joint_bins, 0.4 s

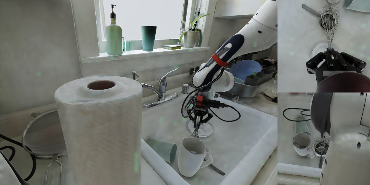R joints -7 34 -1 -120 16 147 39, 541 -49 -123, -10 17 -98, 86 50 1, 19. Camera 211 608 362, 73 -55 -40, -60 -80 1

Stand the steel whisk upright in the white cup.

128 128 128 128 128 128 129 0
